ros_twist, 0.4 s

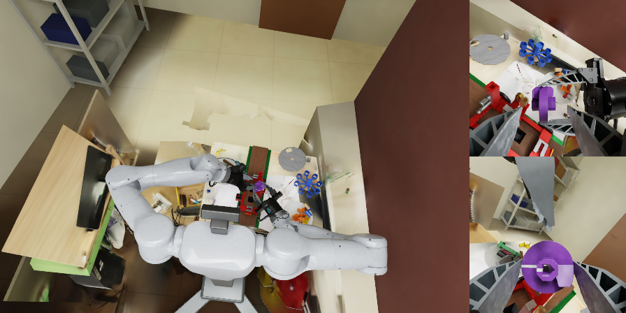R 322 -130 207, 84 53 -13, 52 -69 51, 52. L 322 -97 239, 11 -77 -63, -85 -40 34, 51. Camera -155 -47 1355, 48 3 -88, 10 -99 2

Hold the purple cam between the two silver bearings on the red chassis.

right_twist: {linear: {x: 0.002, y: 0.005, z: 0.003}, angular: {x: 0.00, y: 0.00, z: 0.00}}
right_gripper: {position: 0.010}
left_twist: {linear: {x: 0.001, y: -0.004, z: -0.007}, angular: {x: 0.00, y: 0.00, z: 0.00}}
left_gripper: {position: 0.050}
